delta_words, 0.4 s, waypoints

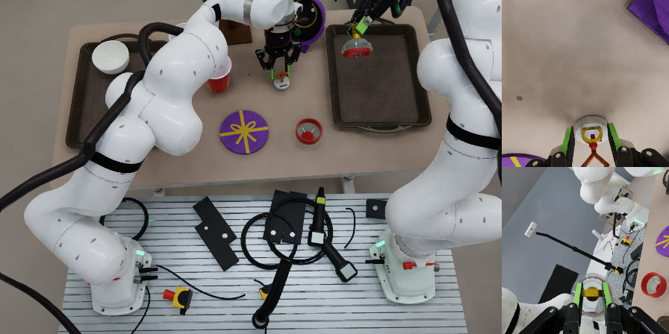R 254 813 698, -57 12 -81, -36 85 38, 29. L 77 1070 754, 8 95 -30, 96 1 27, 46. Camera 1105, -1 93 38, 100 1 0

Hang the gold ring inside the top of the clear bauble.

R down 1 tipaway 0 close 29 L right 1 down 6 near 3 ccw 1 close 1
